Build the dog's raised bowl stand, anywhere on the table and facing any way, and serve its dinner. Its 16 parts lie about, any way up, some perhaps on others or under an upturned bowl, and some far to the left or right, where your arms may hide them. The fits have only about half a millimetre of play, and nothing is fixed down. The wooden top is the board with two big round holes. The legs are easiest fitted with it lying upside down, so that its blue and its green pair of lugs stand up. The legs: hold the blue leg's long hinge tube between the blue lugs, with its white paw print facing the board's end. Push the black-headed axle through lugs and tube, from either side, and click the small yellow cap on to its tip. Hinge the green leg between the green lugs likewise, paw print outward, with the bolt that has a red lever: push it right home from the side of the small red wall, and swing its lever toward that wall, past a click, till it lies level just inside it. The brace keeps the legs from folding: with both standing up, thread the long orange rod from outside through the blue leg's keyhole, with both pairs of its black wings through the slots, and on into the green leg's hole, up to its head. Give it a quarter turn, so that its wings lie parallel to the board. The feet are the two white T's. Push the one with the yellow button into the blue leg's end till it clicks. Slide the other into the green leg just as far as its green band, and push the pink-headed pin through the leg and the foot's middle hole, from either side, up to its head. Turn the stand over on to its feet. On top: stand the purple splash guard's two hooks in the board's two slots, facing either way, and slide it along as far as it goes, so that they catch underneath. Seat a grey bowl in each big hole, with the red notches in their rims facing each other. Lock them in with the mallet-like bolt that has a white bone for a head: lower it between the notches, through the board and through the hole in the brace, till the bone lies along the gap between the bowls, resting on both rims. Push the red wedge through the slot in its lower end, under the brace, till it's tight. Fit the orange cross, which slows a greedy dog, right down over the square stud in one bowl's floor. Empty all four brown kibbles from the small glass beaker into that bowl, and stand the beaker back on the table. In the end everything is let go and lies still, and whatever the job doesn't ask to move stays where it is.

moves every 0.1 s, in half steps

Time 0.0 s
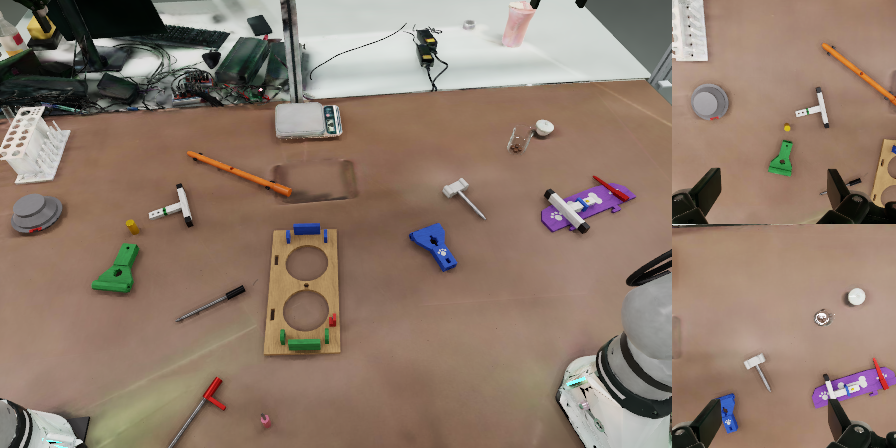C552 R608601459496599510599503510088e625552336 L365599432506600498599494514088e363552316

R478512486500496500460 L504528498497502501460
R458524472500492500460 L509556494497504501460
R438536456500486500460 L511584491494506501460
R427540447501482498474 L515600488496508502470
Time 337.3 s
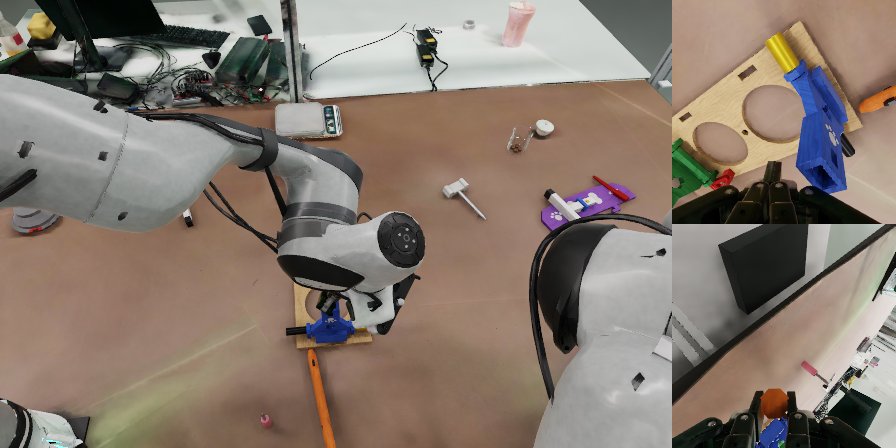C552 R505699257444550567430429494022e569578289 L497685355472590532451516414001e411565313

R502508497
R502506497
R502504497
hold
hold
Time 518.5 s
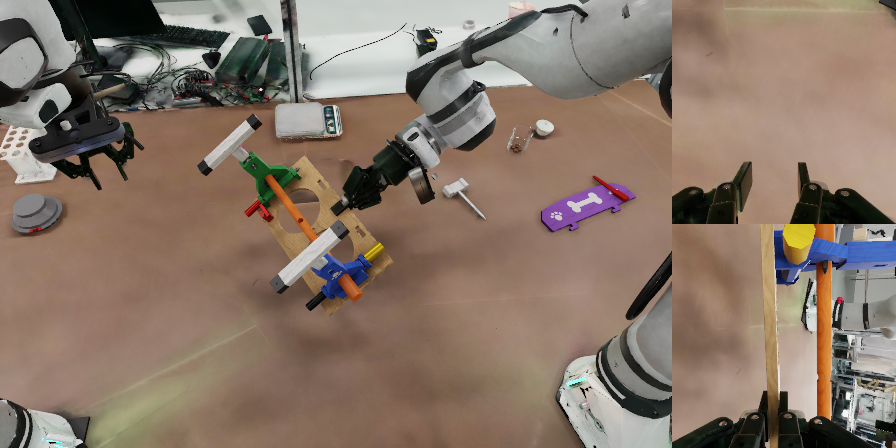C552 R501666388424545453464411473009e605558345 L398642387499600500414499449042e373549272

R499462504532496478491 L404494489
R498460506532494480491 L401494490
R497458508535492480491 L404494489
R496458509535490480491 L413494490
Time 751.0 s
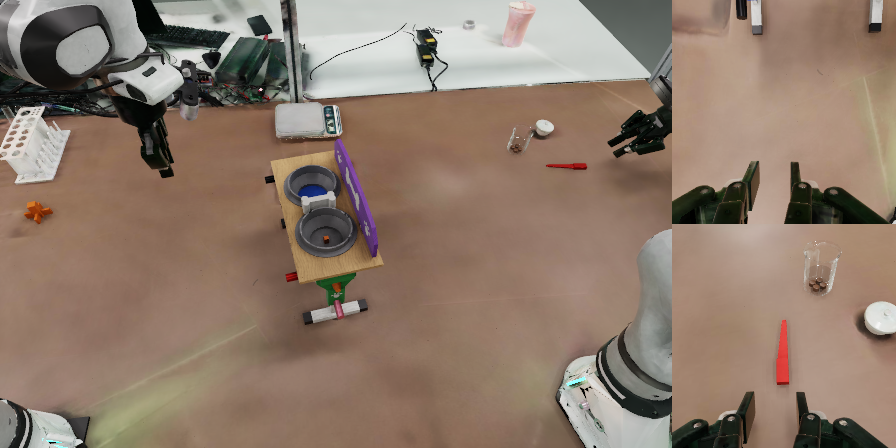C552 R687696466434575502507503600038e700624350 L425639392499600500524500403029e371547286

R498490506506494502500
R498490506508496503500
R498490506508496503500
R498492506508496503500e501492498
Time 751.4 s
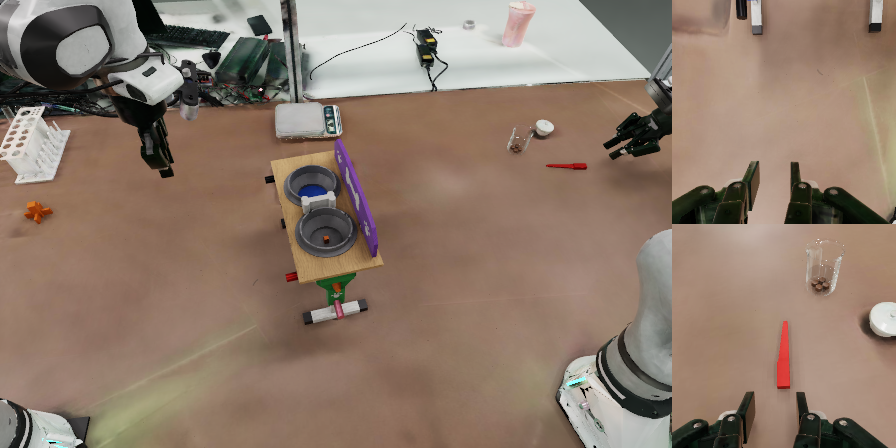C552 R685699466433575501506504600038e700625351 L425639392499600500524500403029e371547286

R497492508509496501500e499488497
R499492509509496501500
R506484506508496498500
R508476506508496496500
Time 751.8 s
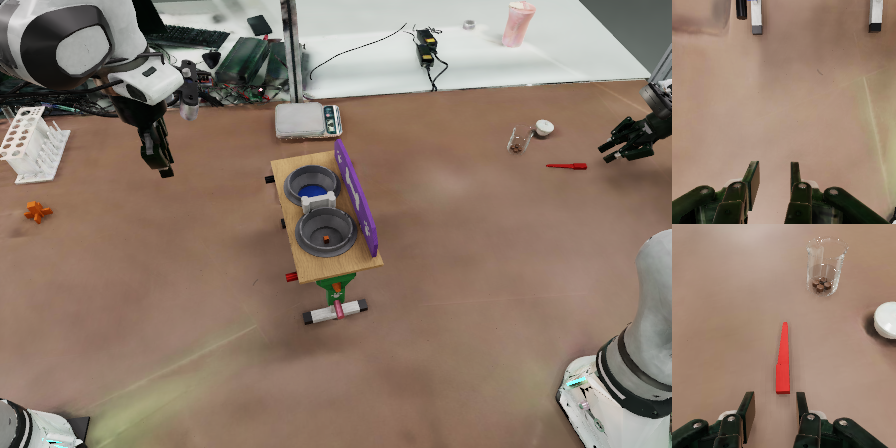C552 R683702466432573501505504600038e700625351 L425639392499600500524500403029e371547286

R511472505509496497500
R513470506509496497500
R512470503509496497500
R512470503508496496500
R511472502507498497500
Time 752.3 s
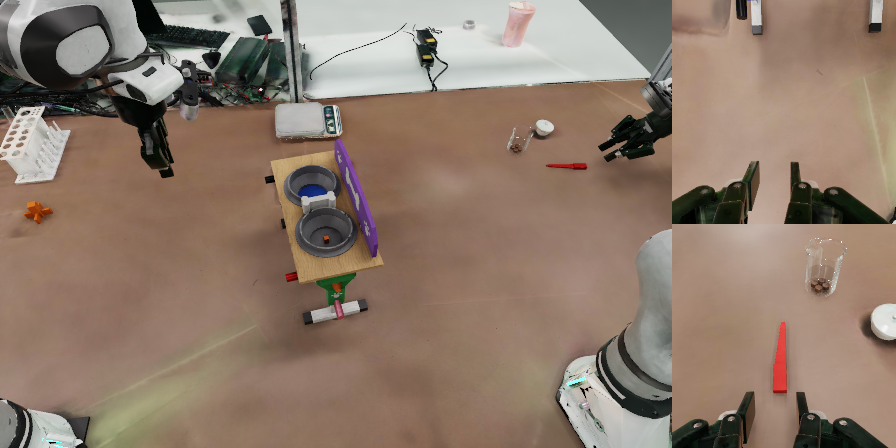C552 R683701467433574502505502600038e700625351 L425639392499600500524500403029e371547286

R507476500
R504484498
R501494496
R496502495
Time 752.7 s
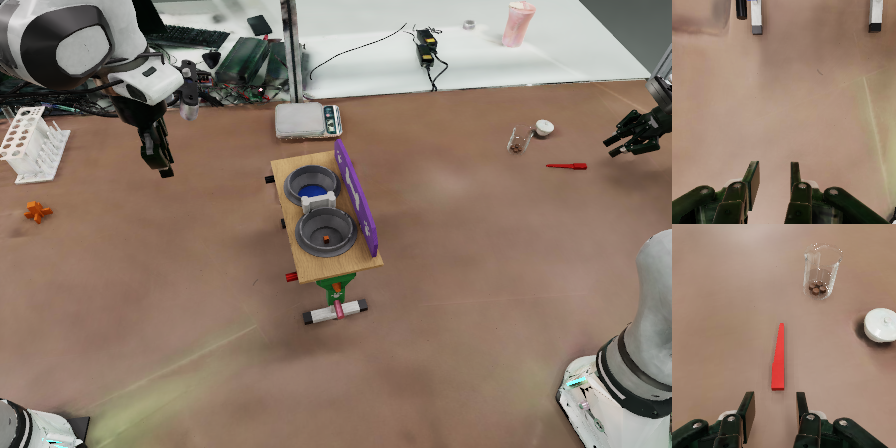C552 R685698467434575502504500600038e700623351 L425639392499600500524500403029e371547286

R495504497
R496504499
R496502502
R498502503
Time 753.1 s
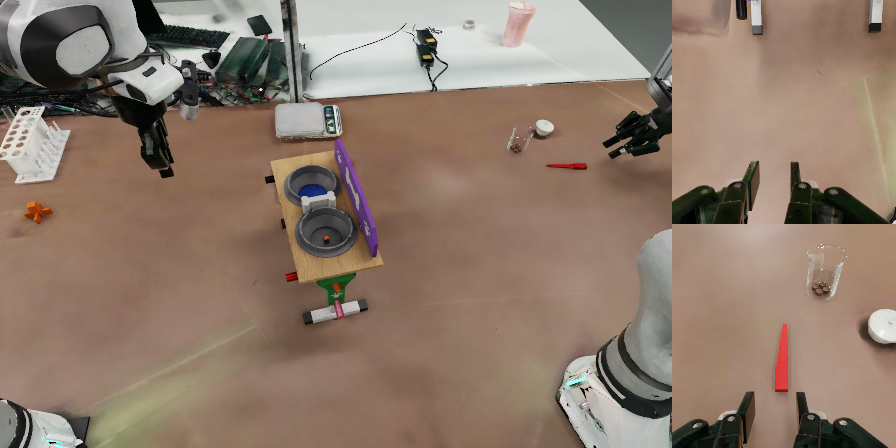C552 R684698466433575502504501600038e700623350 L425639392499600500524500403029e371547286

R499502504
R499502504
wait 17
R493492500499500490500
R486482500499500480500
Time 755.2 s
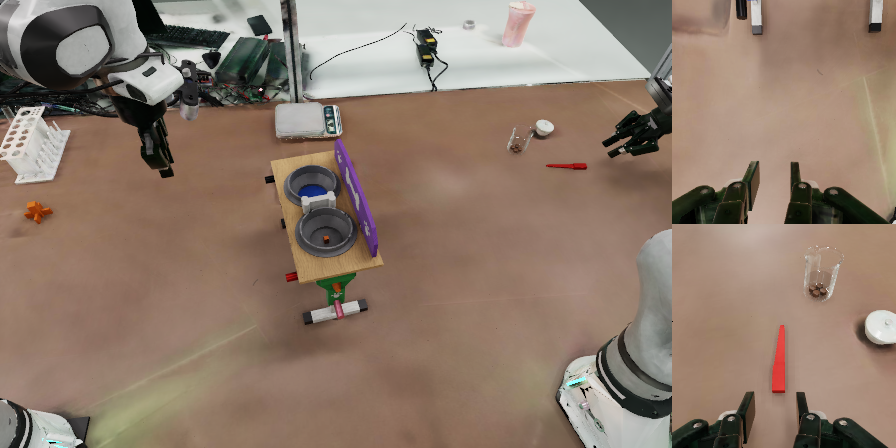C552 R684697467433574503505500600038e700623350 L425639392499600500524500403029e371547286

R478474500497500465500
R474472492495498449500
R476470482493498438500
R482470473492498432500
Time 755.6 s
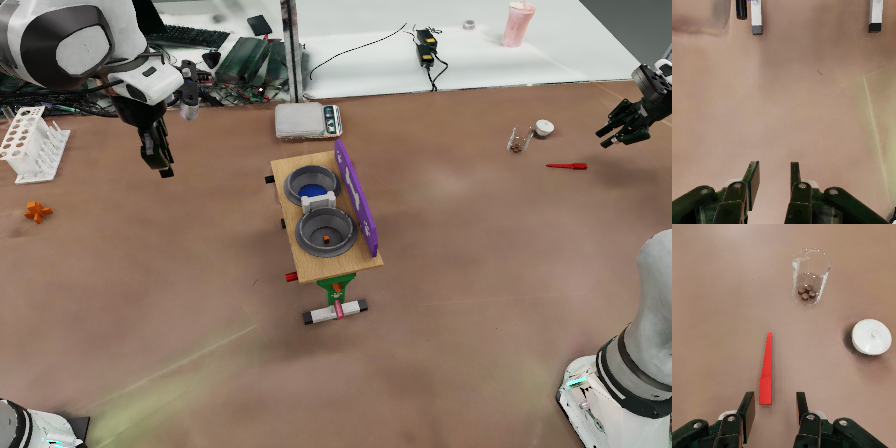C552 R678692471445584504506499600038e699616350 L425639392499600500524500403029e371547286

R488474468491498430500
R492478466491498430500
R493482467493498431500
R494484470493500431500
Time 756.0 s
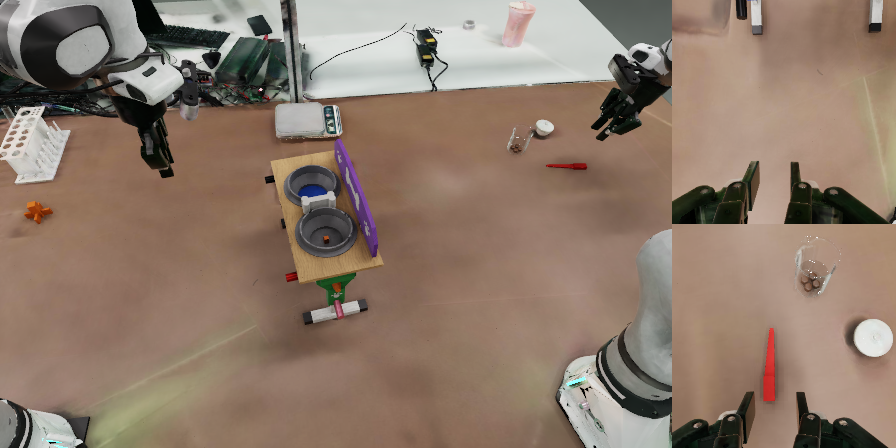C552 R673686471470595503506499600038e695602350 L425639392499600500524500403029e371547286

R499504473493500431500
R502522475493500431500
R514528476495500446500
R524534478497500462500
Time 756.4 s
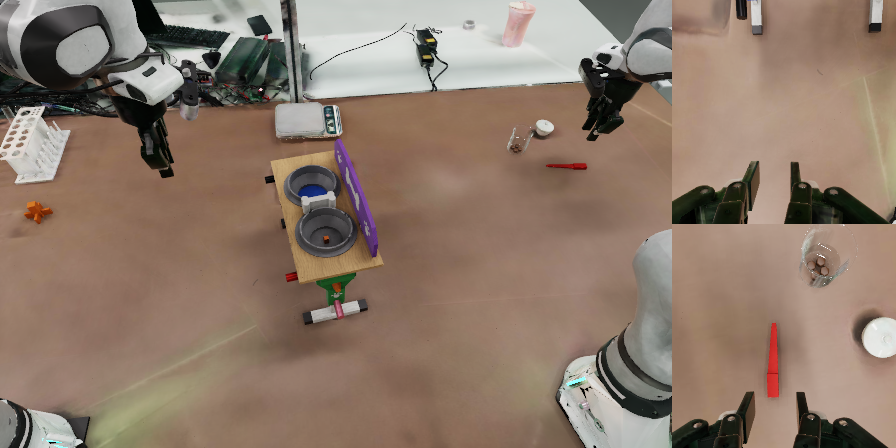C552 R667687470494600500506500600038e688593353 L425639392499600500524500403029e371547286

R538532479499500473500
R545532479499500480500
R544532481499500483500
R535530483499500483500
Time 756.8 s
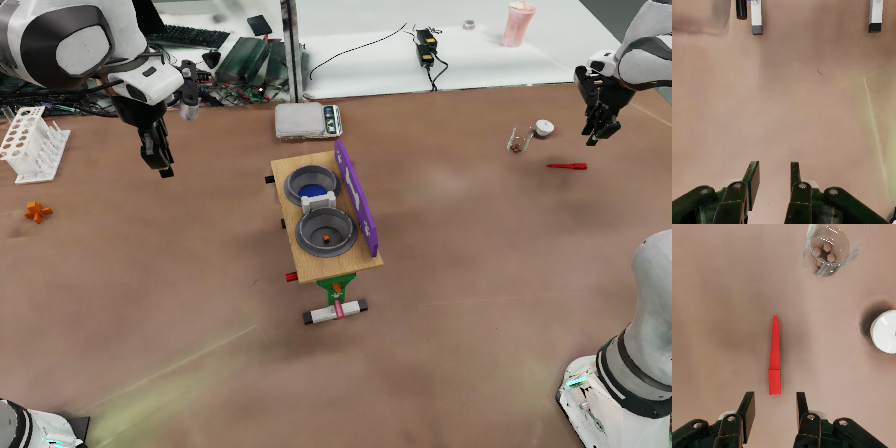C552 R669691469498600499506501600038e687592354 L425639392499600500524500403029e371547286

R530528487500500486500
R528528487500500486500
R527524489500498486500
R527518489500498486500
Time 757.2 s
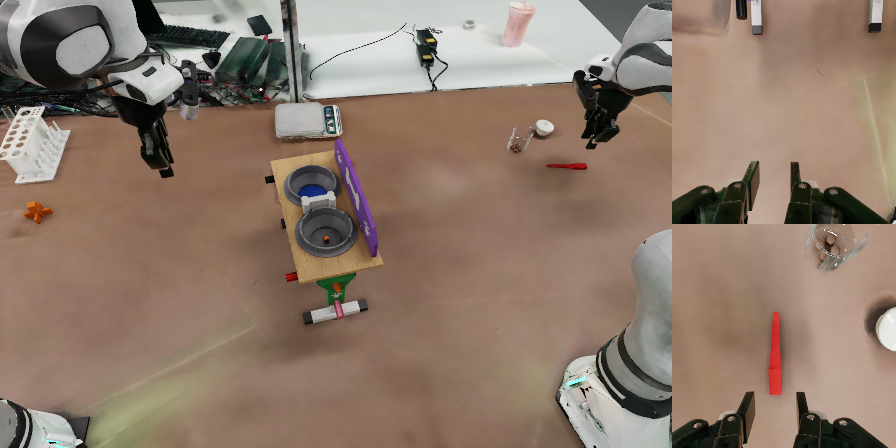C552 R670693469500600499506501600038e687592355 L425639392499600500524500403029e371547286

R524514489501498488500
R524512489501500488500
R524512489501500488500
R525512488501500488500
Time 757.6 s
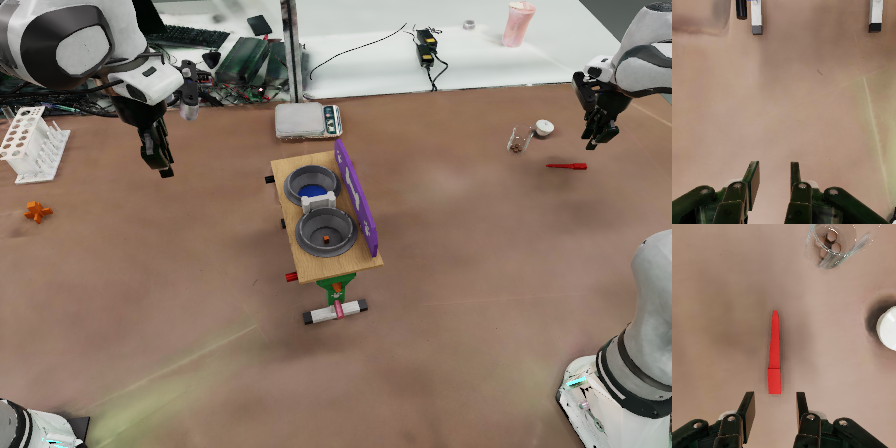C552 R670694469501600500506500600038e687592355 L425639392499600500524500403029e371547286

R522510488499500490500
R517502489498500492500
R513496492500500493500
R508492496
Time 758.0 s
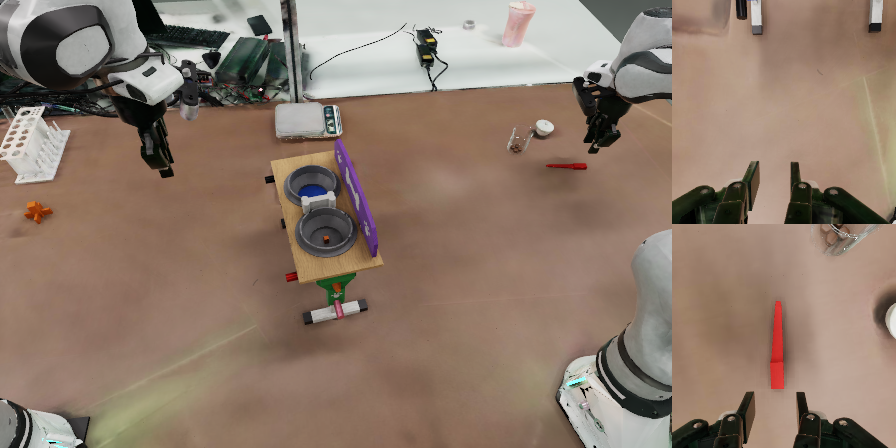C552 R672696468504600500506500600038e687592355 L425639392499600500524500403029e371547286

R504492498
R501496498
hold
hold
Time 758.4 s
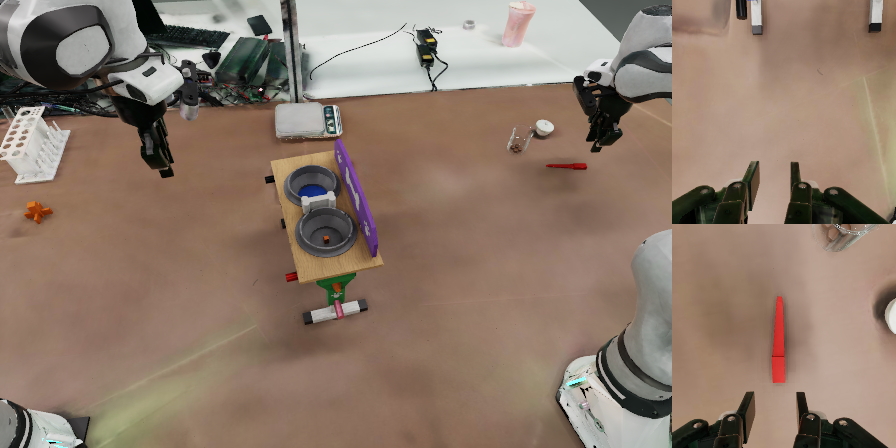C552 R673694467506600500506500600038e686590354 L425639392499600500524500403029e371547286

R499504502
R498504503
R496502502
R496502502
R496502502
R496502502
R496502502
R496502502
R496502502
R496502502
R496502502
R496502502
R496502502
hold
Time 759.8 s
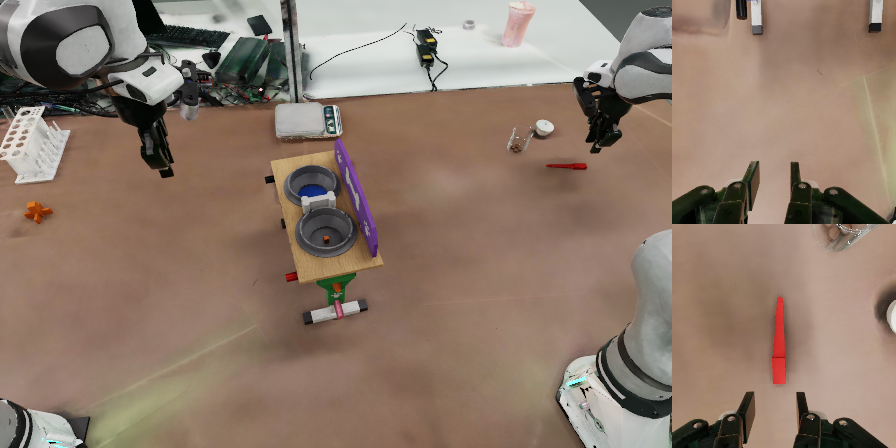C552 R673695467506600500506500600038e686590354 L425639392499600500524500403029e371547286

hold
R501496503
R501496503
R502520504
R502544504
R505564503
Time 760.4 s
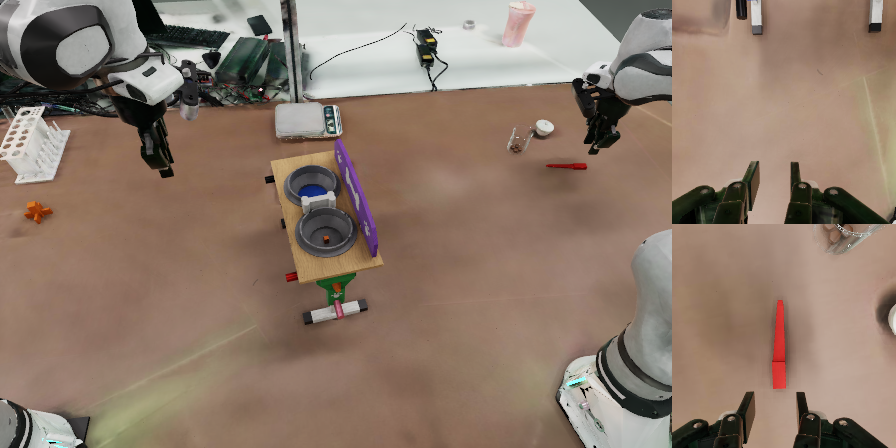C552 R672697467505600500506500600038e687592355 L425639392499600500524500403029e371547286

R507574504500500500500
R508568506
R507556507
R511544509
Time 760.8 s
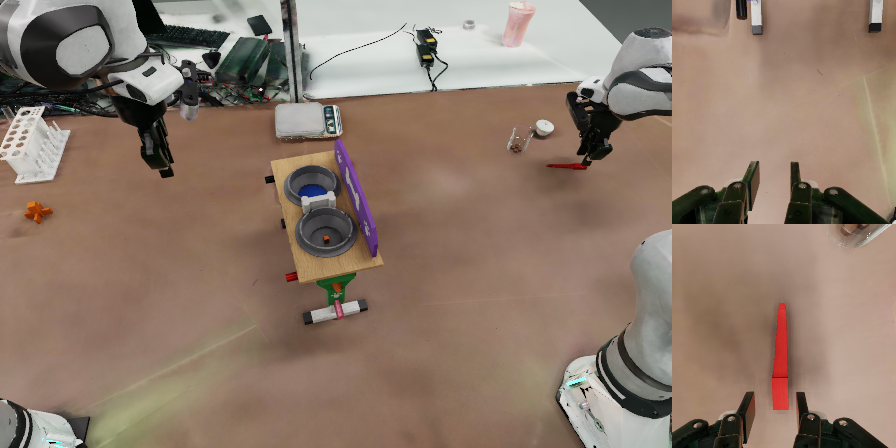C552 R672707467502600499506501600038e688596356 L425639392499600500524500403029e371547286

R513534509
R514524507
R514520507
R514520507
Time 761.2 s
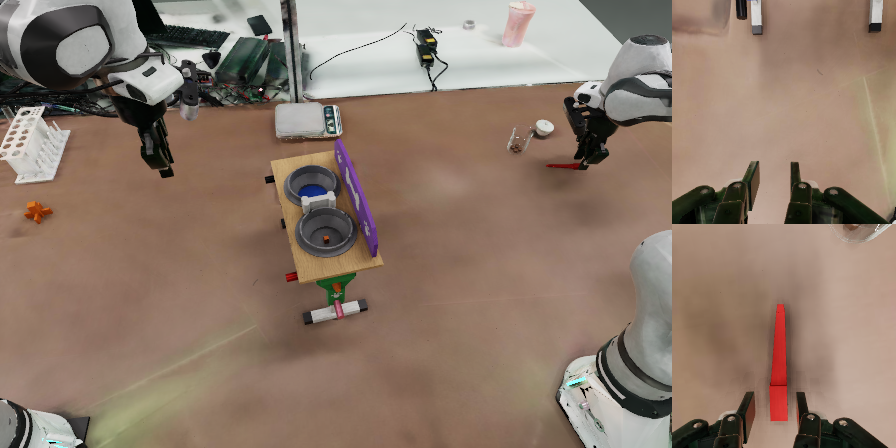C552 R672710467502600499506501600038e689598357 L425639392499600500524500403029e371547286

R514518507
R514518507
R516516505
R516514505
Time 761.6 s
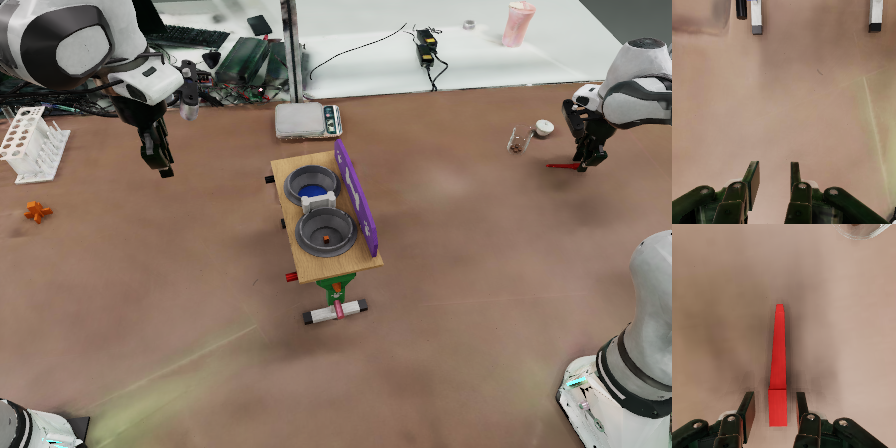C552 R672712467502600499506501600038e689599358 L425639392499600500524500403029e371547286

R516512505
R516510505
R514508507
R514506507
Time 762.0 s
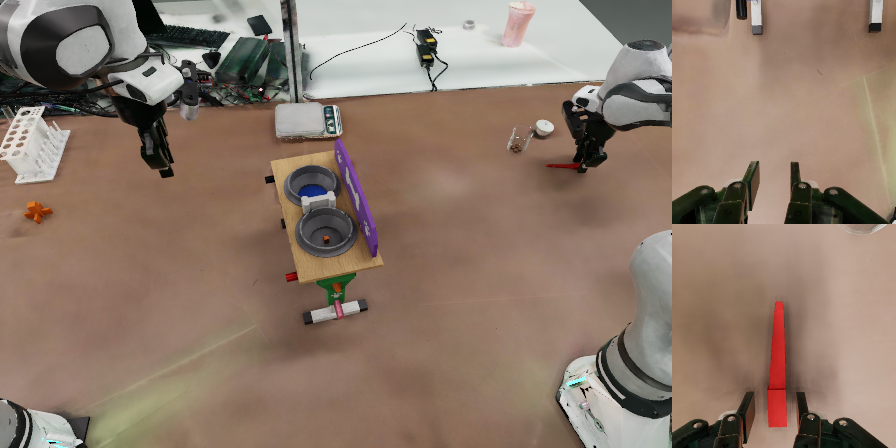C552 R672713467503600499506501600038e689600358 L425639392499600500524500403029e371547286

R511504505
R508502503
R504500501
hold
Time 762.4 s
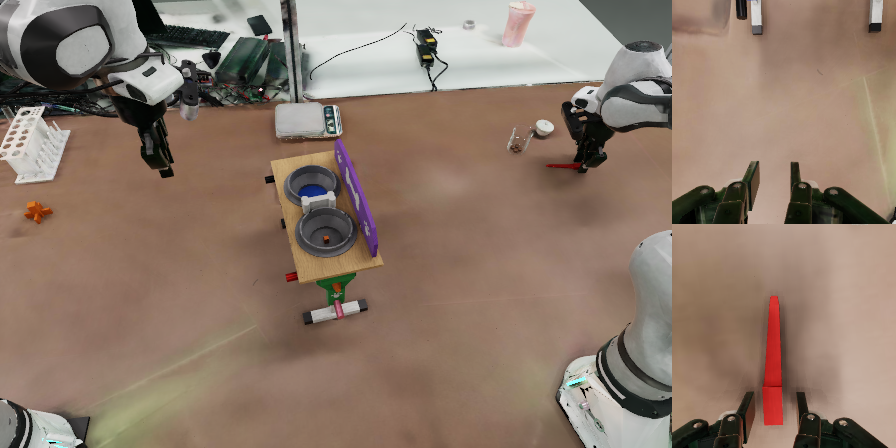C552 R673714468505600500506500600038e688600359 L425639392499600500524500403029e371547286

hold
hold
R501498498500500500462
R501498498500500500462
R501498498500500500462
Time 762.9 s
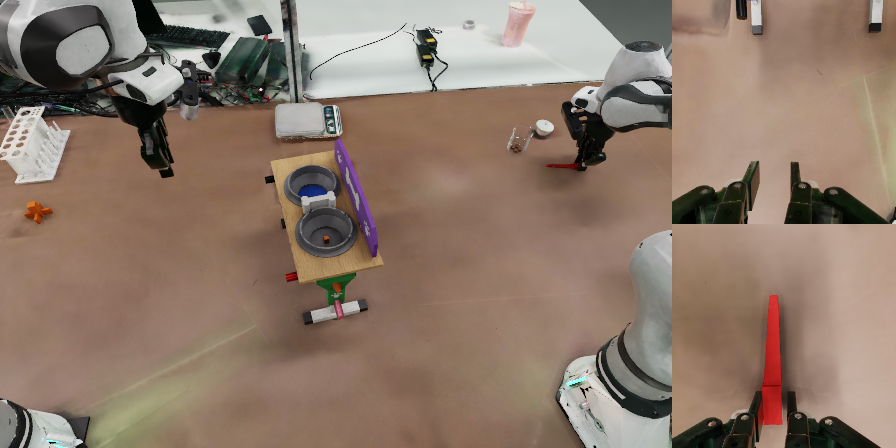C552 R673714468505600500506500600022e688600359 L425639392499600500524500403029e371547286

R501498498500500500478
R501498498500500500484
R501498498500500500484
R501498498500500500484
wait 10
R498474499
R498450499
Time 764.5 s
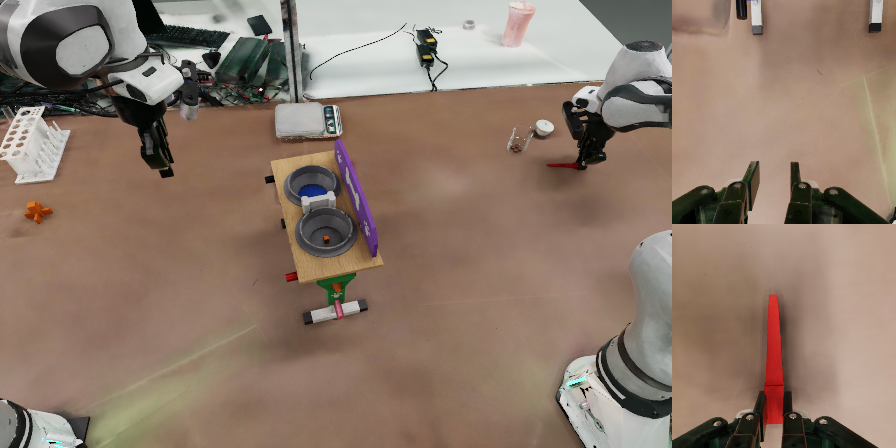C552 R674713468505600500506500600016e688599358 L425639392499600500524500403029e371547286

R479418491
R460396481497504501490
R432412462494506501490
R413436447492506502490
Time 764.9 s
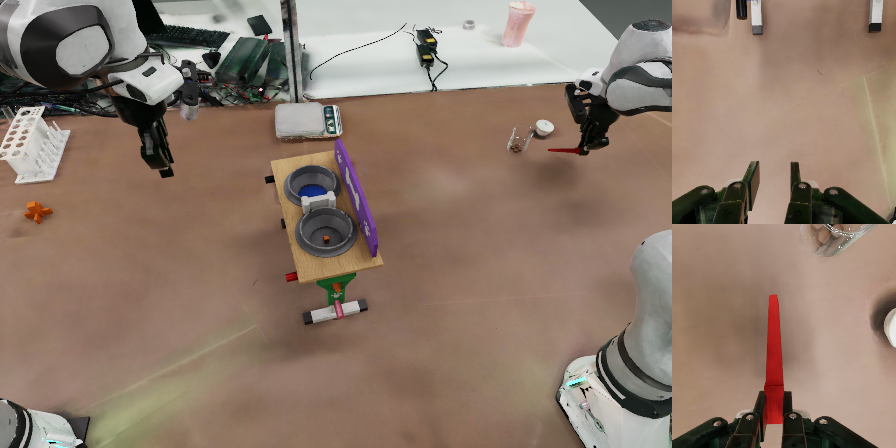C552 R669701470505600503507497600016e687594356 L425639392499600500524500403029e371547286

R408464439492506502490
R405486437492508502490
R404494439492508502490
R406498443493508503490
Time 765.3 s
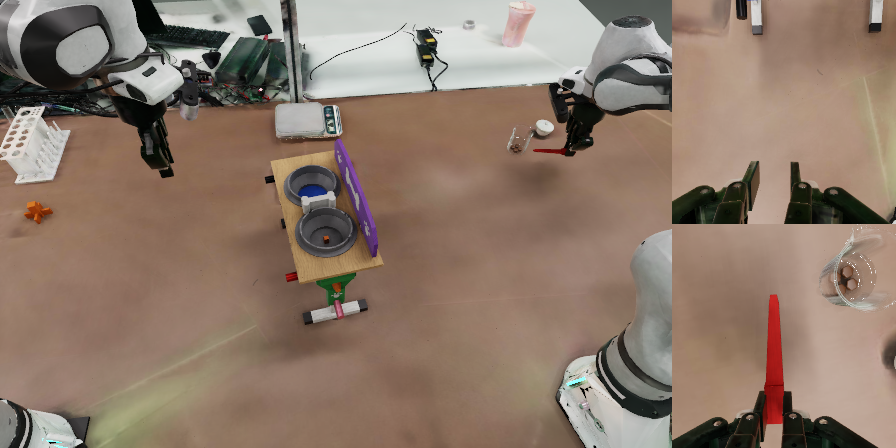C552 R658698465506600502510498599016e684589355 L425639392499600500524500403029e371547286

R404498446493508503490
R402500449496510502490
R406500454496510502490
R404506453496508502490e479482506
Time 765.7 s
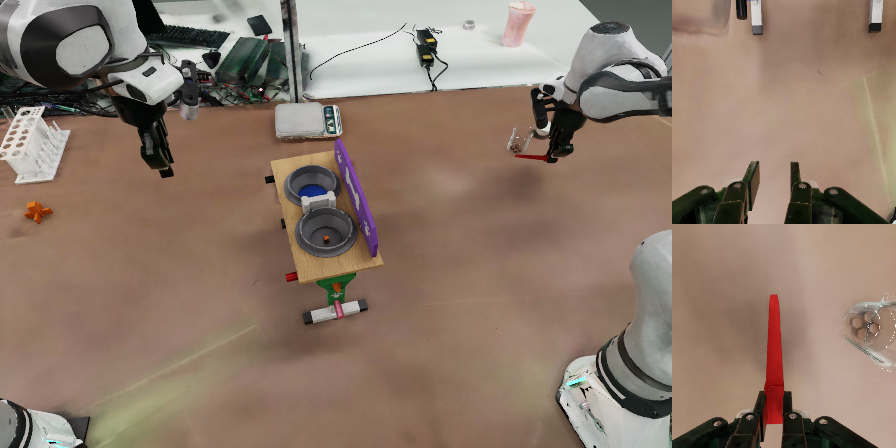C552 R643699459505600501514499599016e682587356 L425639392499600500524500403029e371547286

R406510454496508502490e479484510
R409512457497508501490
R422526463497508501490
R436536470498506499490
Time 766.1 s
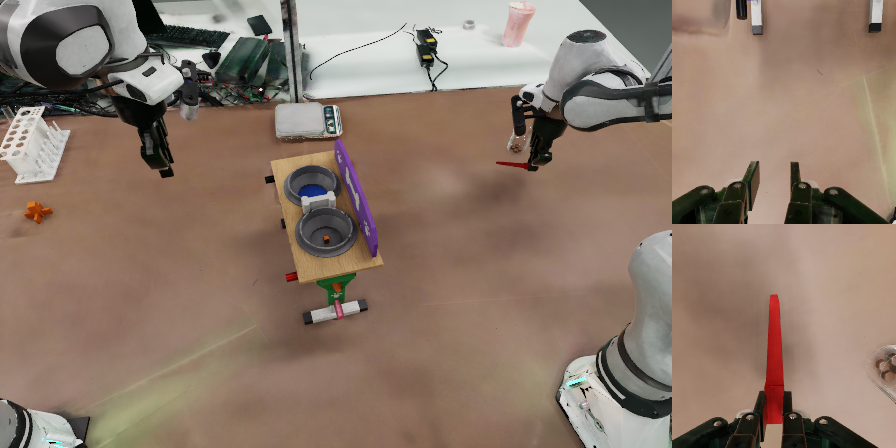C552 R630701454503600499518500598016e680586358 L425639392499600500524500403029e371547286

R452542475
R464544481
R479532488
R488530492
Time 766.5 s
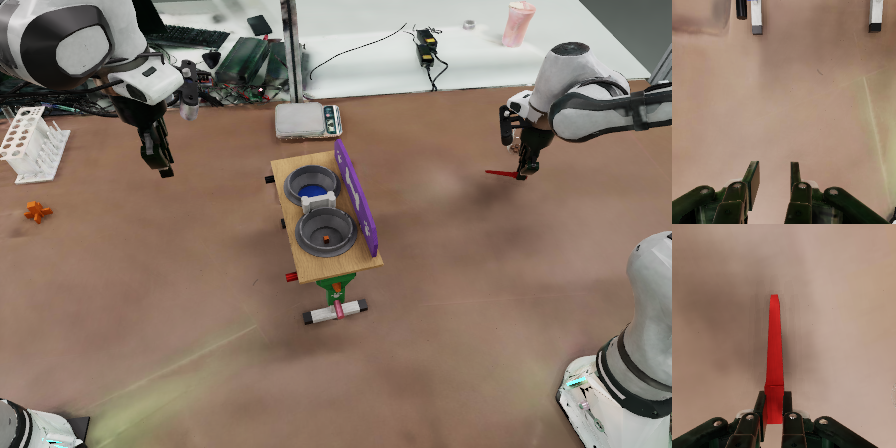C552 R625706452504600499519501598016e678587361 L425639392499600500524500403029e371547286

R493528496
R495530497
R494532498
R492526497
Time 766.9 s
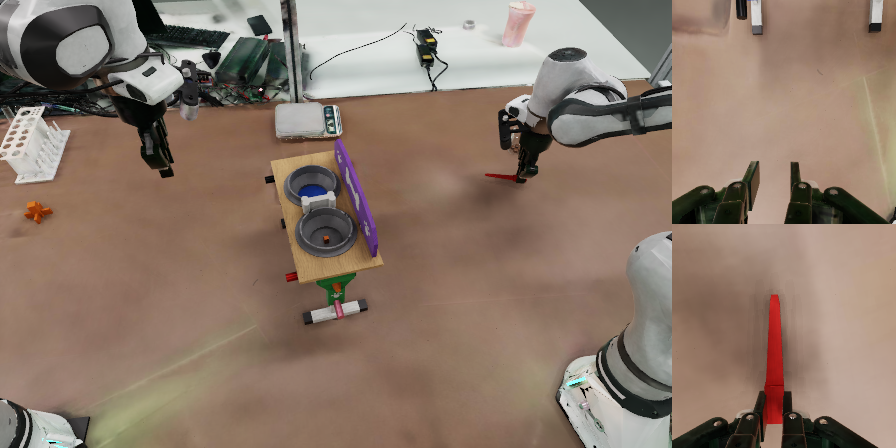C552 R625709451505600499519500598016e678588362 L425639392499600500524500403029e371547286

R489526498
R488528499
R488526499
R487524498
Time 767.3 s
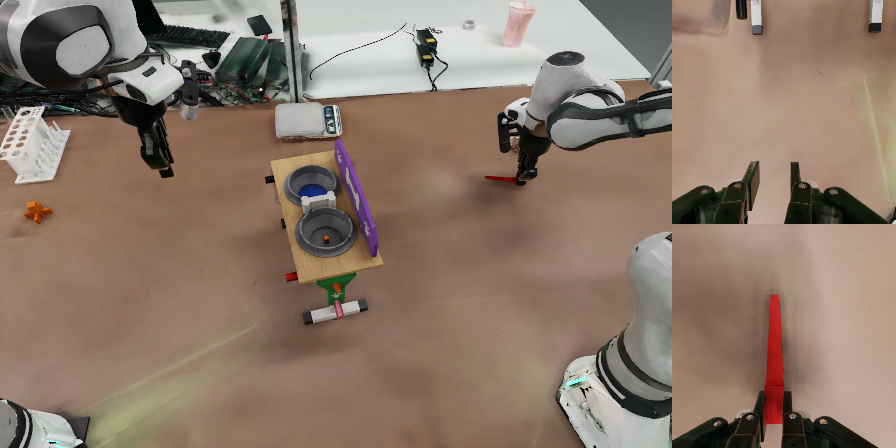C552 R626711451506600499519500598016e677588362 L425639392499600500524500403029e371547286

R486522500
R486520500
R486518500
R486518500
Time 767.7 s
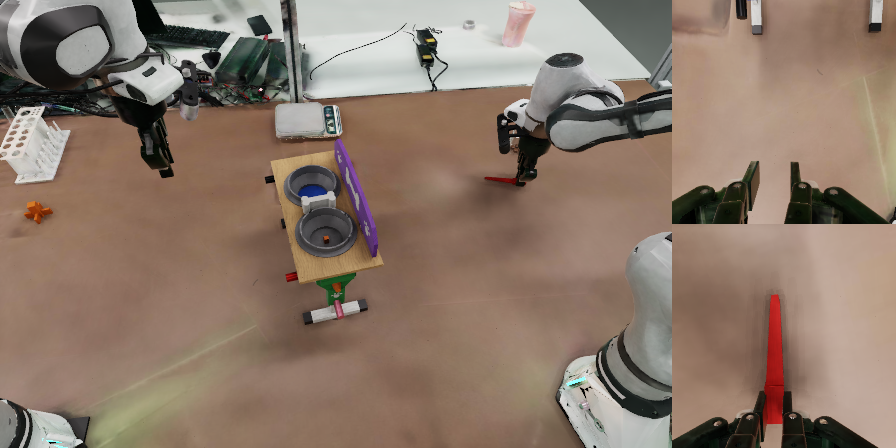C552 R626712451506600499519500598016e677588363 L425639392499600500524500403029e371547286

R486516500
R486516500
R490512501
R496506502
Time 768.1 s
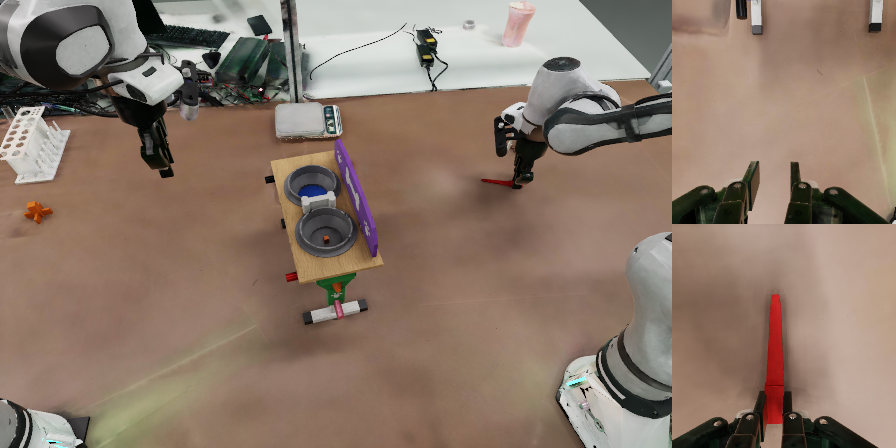C552 R624714451505600499519500598016e678590363 L425639392499600500524500403029e371547286

R499500504
hold
R501500503500502500518
R501500503500502500518
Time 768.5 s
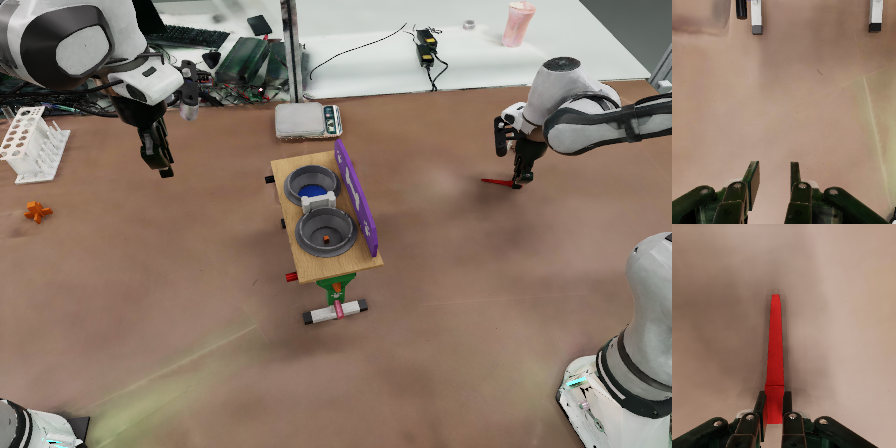C552 R624714451504600499519500598019e678590364 L425639392499600500524500403029e371547285

R501500503500502500518
R501500503500500500510
hold
hold
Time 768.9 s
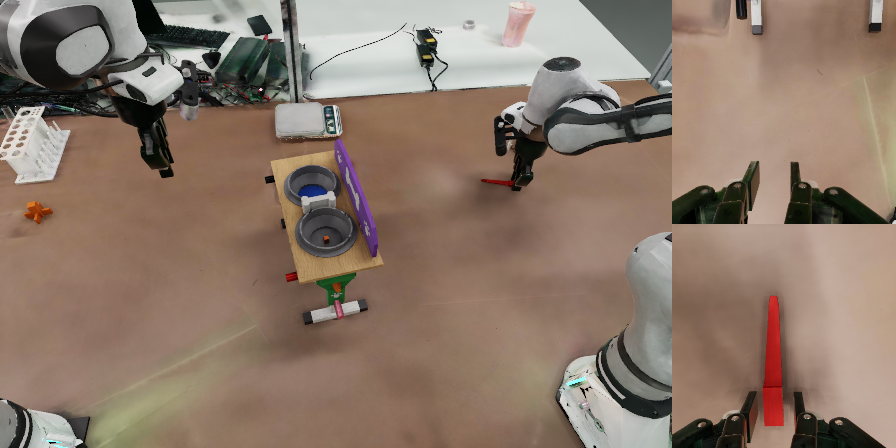C552 R624714451504600499520500598034e678590363 L425639392499600500524500403029e371547285

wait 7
R503472499
R500444500
R503418499509508501500
R507398493516516501500
R542406477519516496505
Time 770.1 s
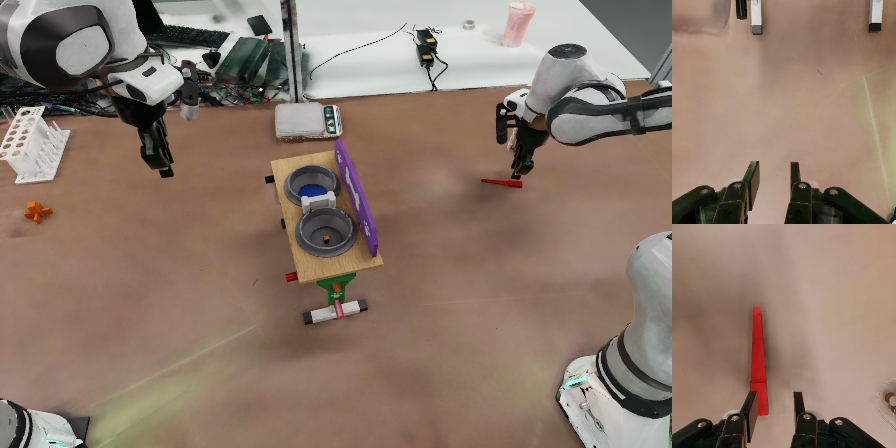C552 R623705456503600506523494597034e679588361 L425639392499600500524500403029e371547285

R568424459519510489505
R569452450514504486500
R569478447497492491500
R559494450481484497500
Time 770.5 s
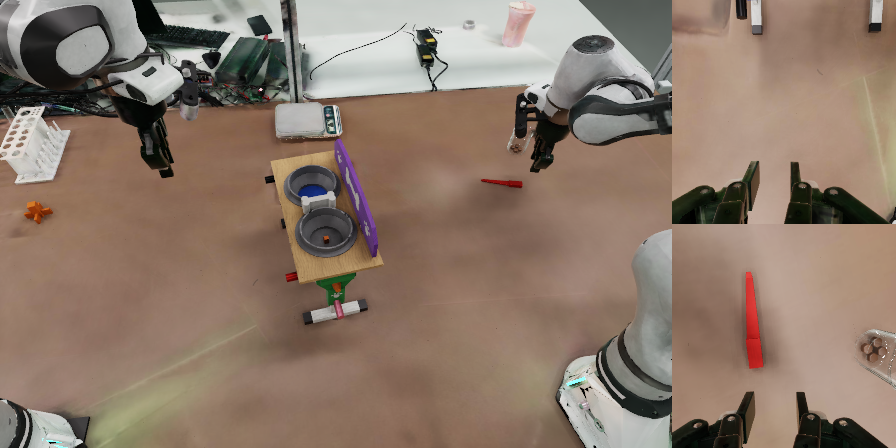C552 R632698454506599512525487596038e680581352 L425639392499600500524500403029e371547285

R546502459469478511500
R536502464461476522500
R525502473461480537500
R513506480465484546500
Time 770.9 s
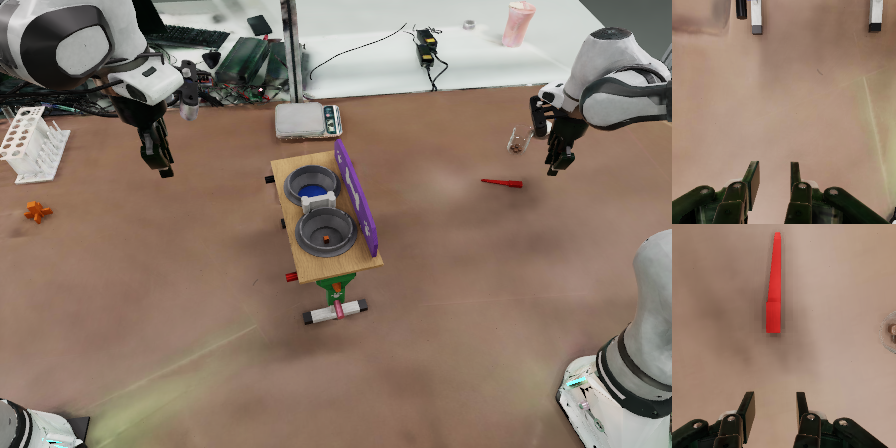C552 R641698449502600496514504599038e683583351 L425639392499600500524500403029e371547285

R505512482468488556500
R499514483472490561500
R496510485479494565500
R493504488485496567500
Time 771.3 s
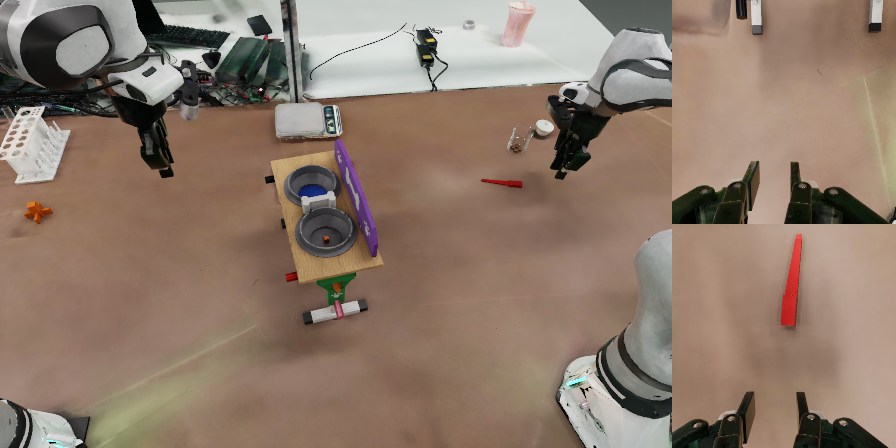C552 R645700448480597483508519598038e691594350 L425639392499600500524500403029e371547285

R492500490489498567500
R491494492494500568500
R488490492499504567500
R489488495502506566500
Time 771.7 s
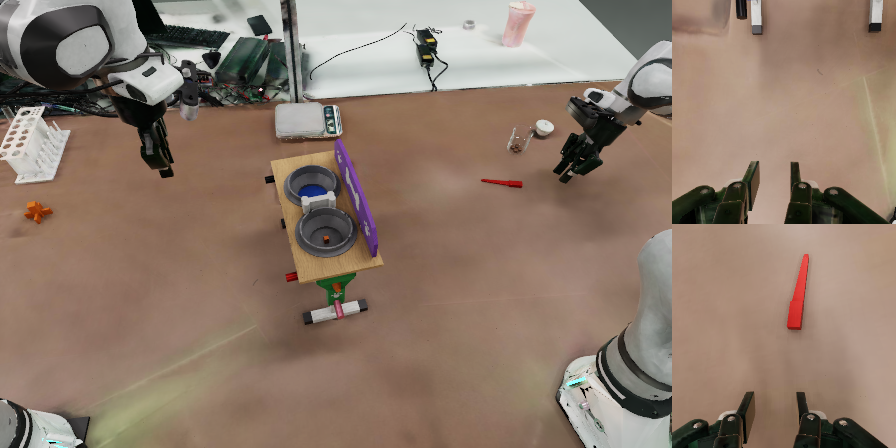C552 R648703447455587481503523597038e698606347 L425639392499600500524500403029e371547285

R490484493506508567500
R489482495509510566500
R491480496515512565500
R492478497517514564500
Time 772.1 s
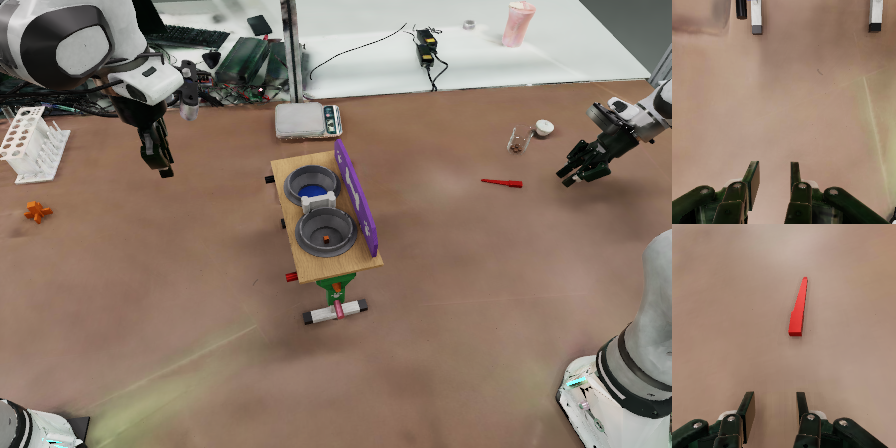C552 R649705446436575485503521598038e703617341 L425639392499600500524500403029e371547285

R491478499521516562500
R493478503524518561500
R487478508528520559500e519566436
R482478512529524558500e514556439
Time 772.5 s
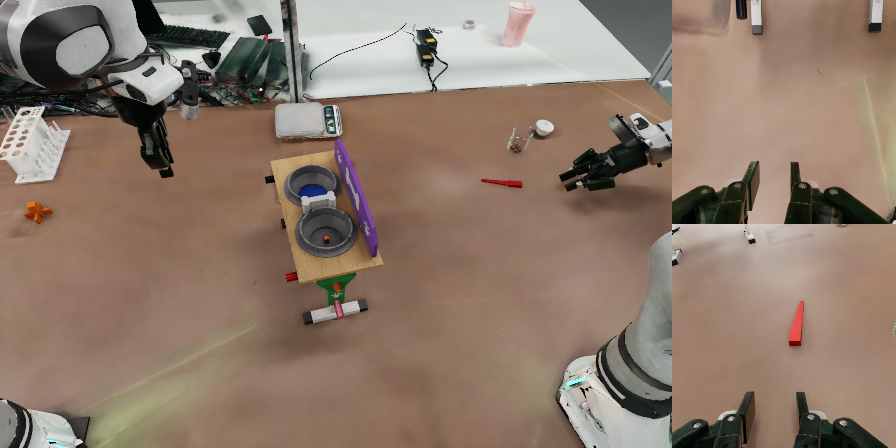C552 R651706445416555498507513599038e707631331 L425639392499600500524500403029e371547285

R477480513531526551500
R471476512531526547500
R460470510526520537500e506526454
R456466509519516529500e504500472
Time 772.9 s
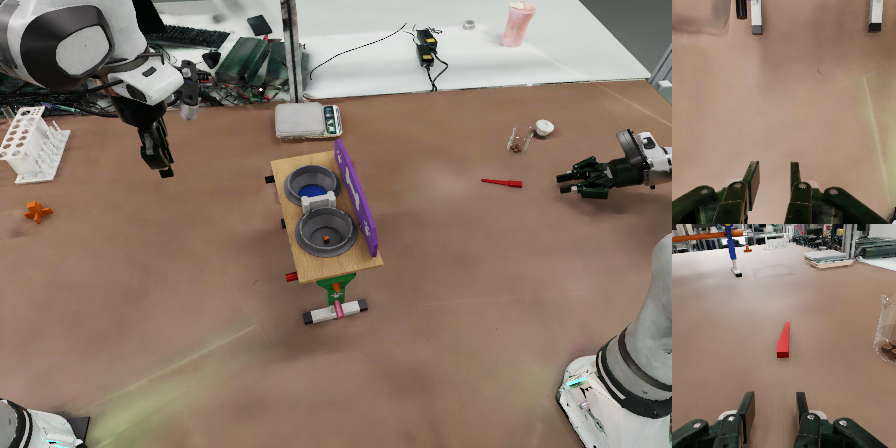C552 R649709446408538512515504599038e708638326 L425639392499600500524500403029e371547285

R461466508512510518500
R468470505508506510500
R471472505506504506500
R472476503507504504500e502444511
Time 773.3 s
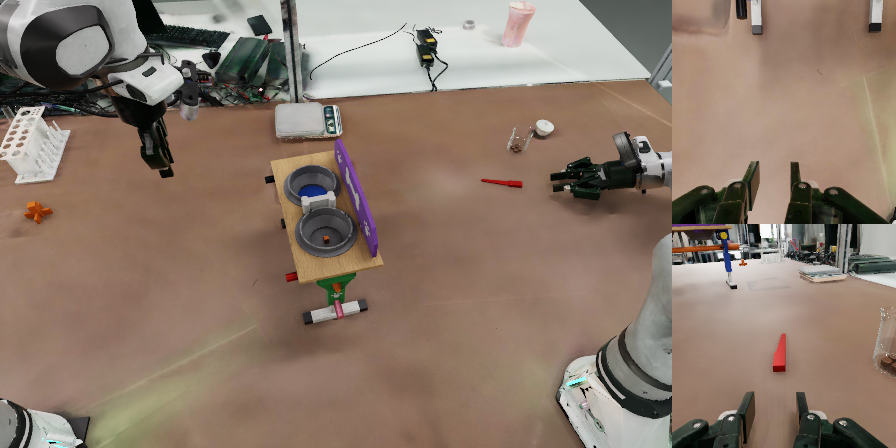C552 R644708447407533515517502599038e708639326 L425639392499600500524500403029e371547285

R473478501507504504500e501438513
R481482497
R490484493
R497480491
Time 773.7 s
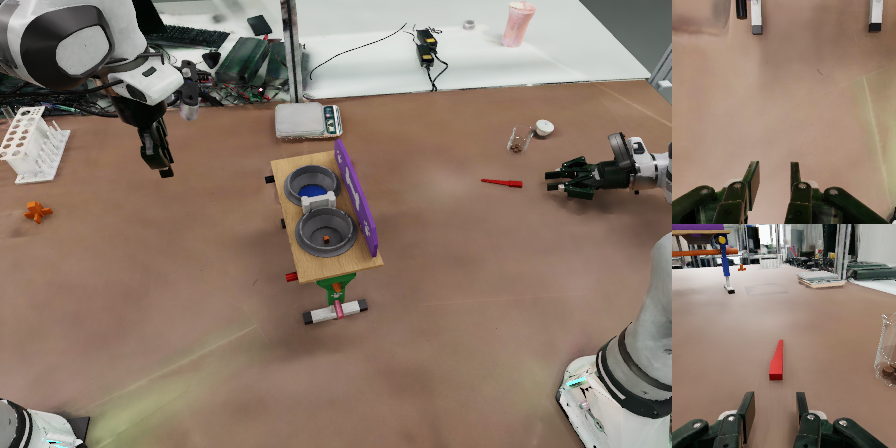C552 R642708449406531516517501599038e708637328 L425639392499600500524500403029e371547285

R498478492
R498478492
R497478491
R498482492
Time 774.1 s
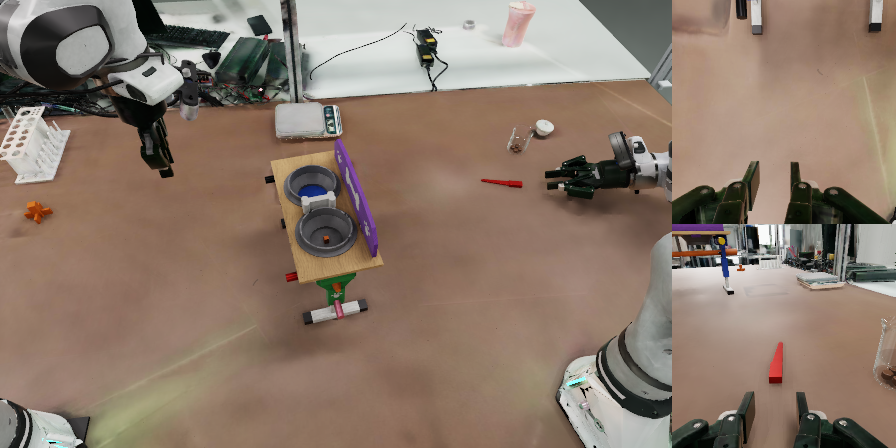C552 R641707448406530517518500598038e708634328 L425639392499600500524500403029e371547285

R501484491
R504488493
R505492496
R503496499
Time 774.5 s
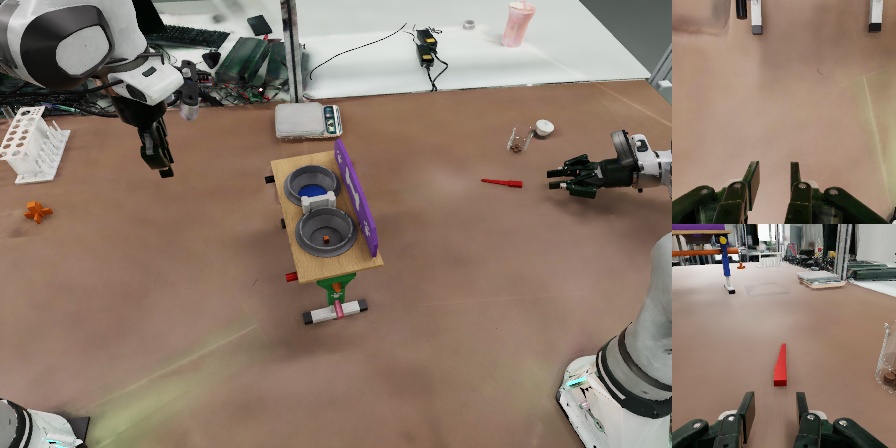C552 R642706447407532517518500598038e708630327 L425639392499600500524500403029e371547285

hold
R498502503
R497500505
R497500508
